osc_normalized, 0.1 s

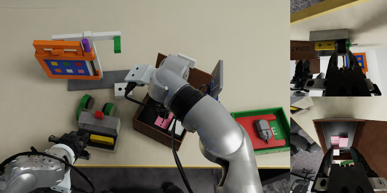R 345 -72 96, 0 0 -100, 88 -48 0, 49. L 287 152 61, 67 -14 -73, 21 98 0, 24. Camera 78 -9 677, 46 -1 -89, -1 -100 0

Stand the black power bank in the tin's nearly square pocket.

[0.000, 0.000, 0.000, 0.000, 0.000, 0.000, -0.18, -0.002, 0.000, -0.019, 0.000, 0.000, 0.000, 1.00]
